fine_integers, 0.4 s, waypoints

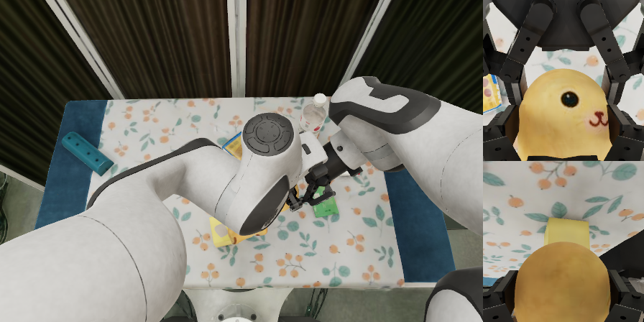R 414 -136 154, -33 69 -64, -90 -43 0, 65. L 409 -120 185, 8 -18 -98, -90 -43 1, 65. Camera 191 -33 868, 39 2 -92, 0 -100 -2
41379,-13625,15403,-21129,13354,9853,6509,40874,-12027,18460,25555,-16156,2455,6507

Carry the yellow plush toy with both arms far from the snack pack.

43312,2530,12626,-21099,13336,9885,4003,42940,3964,15688,25490,-16175,2531,5400
